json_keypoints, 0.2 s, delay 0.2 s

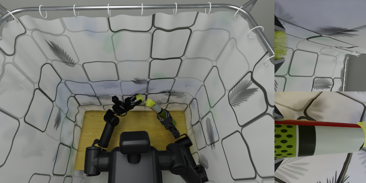R 419 -224 216, 88 48 6, 39 -78 49, 66. L 429 -42 450, 16 -82 55, -98 -7 19, 47. Camera -120 -19 1436, 52 0 -85, -2 -100 -1
{"right": {"points": [314.1, -281.3, 209.3, 402.5, -190.6, 195.2, 436.2, -257.4, 236.9]}, "left": {"points": [409.4, 55.9, 384.6, 396.2, -44.7, 456.9, 462.1, -40.2, 443.9]}}

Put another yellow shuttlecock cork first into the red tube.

{"right": {"points": [314.1, -281.3, 209.0, 410.7, -206.9, 205.1, 428.0, -241.3, 226.6]}, "left": {"points": [415.6, 49.0, 381.6, 412.2, -50.8, 452.2, 458.4, -47.7, 443.0]}}
